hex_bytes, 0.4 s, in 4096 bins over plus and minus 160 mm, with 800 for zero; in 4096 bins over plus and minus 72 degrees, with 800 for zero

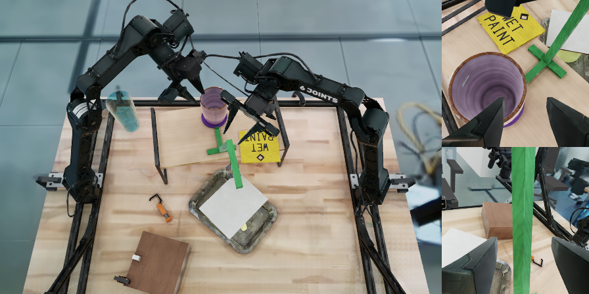R 25 782 401, -59 28 -75, -80 -28 53, 44. L -76 780 529, 57 75 -33, -51 1 -86, 34. Camera 1072, -1 91 43, 100 1 0

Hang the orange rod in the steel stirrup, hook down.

80080379F80080080070E800800800800800800933
